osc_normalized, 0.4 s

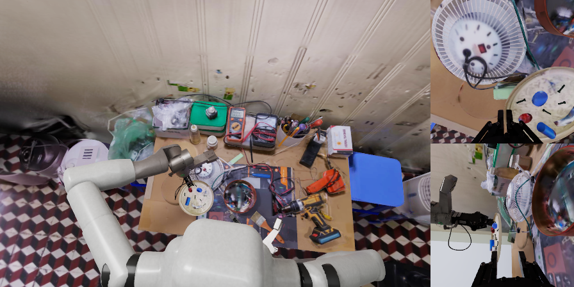R 195 -60 131, 71 69 -13, 1 -19 -98, 33. L 339 141 137, -7 -5 -100, -84 -54 9, 4. Camera 49 4 1308, 38 2 -92, 5 -100 0

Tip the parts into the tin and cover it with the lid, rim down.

[0.013, 0.064, 0.027, 0.132, -0.003, -0.111, 0.08, 0.025, -0.200, 0.017, -0.004, 0.003, 0.003, 1.00]
